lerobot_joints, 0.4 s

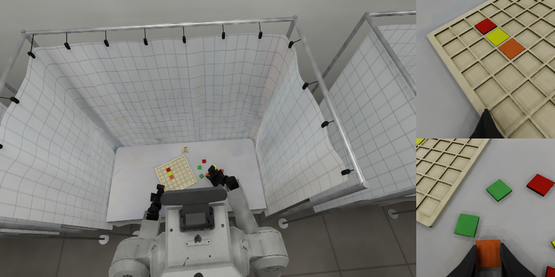R joints 19 -10 10 107 15 -31 44, 426 -58 20, 46 63 -62, 75 -66 -12, 22. L joints -39 14 -1 -118 -1 26 7, 358 239 19, 78 -13 -62, -24 -96 -11, 0. Camera 37 -30 1355, 44 -3 -90, -7 -100 0
{"right_j1.pos": 18.7, "right_j2.pos": -10.0, "right_j3.pos": 9.5, "right_j4.pos": 107.1, "right_j5.pos": 14.6, "right_j6.pos": -31.2, "right_j7.pos": 44.0, "right_grip.pos": 25, "left_j1.pos": -38.6, "left_j2.pos": 13.8, "left_j3.pos": -0.8, "left_j4.pos": -117.8, "left_j5.pos": -0.5, "left_j6.pos": 25.8, "left_j7.pos": 6.8, "left_grip.pos": 0}

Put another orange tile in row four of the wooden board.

{"right_j1.pos": 11.3, "right_j2.pos": -14.5, "right_j3.pos": 15.8, "right_j4.pos": 106.6, "right_j5.pos": 16.2, "right_j6.pos": -31.0, "right_j7.pos": 52.5, "right_grip.pos": 18, "left_j1.pos": -38.6, "left_j2.pos": 13.8, "left_j3.pos": -0.8, "left_j4.pos": -117.8, "left_j5.pos": -0.5, "left_j6.pos": 25.8, "left_j7.pos": 6.8, "left_grip.pos": 0}
